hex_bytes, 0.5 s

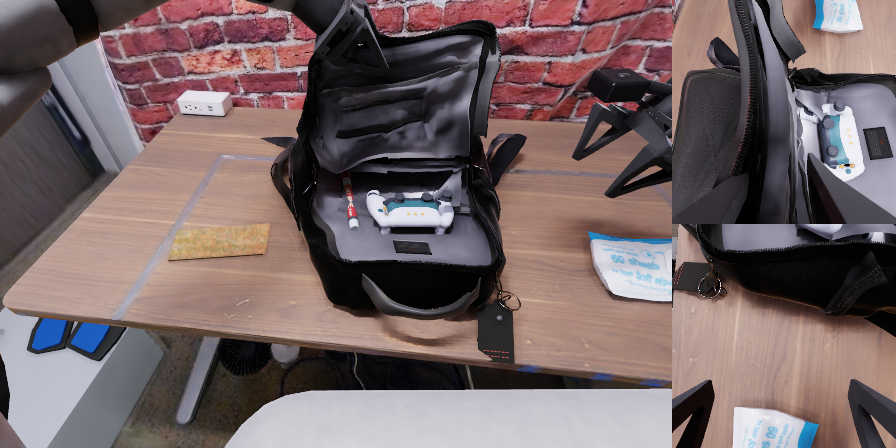R 362 277 376, -41 91 0, 1 1 100, 84. L 62 176 503, 76 64 4, -5 13 -99, 30. Base. Camera 484, 0 71 70, 100 0 0

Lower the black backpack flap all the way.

80080080080080080010585A9678398D078A8DFAA8800800800
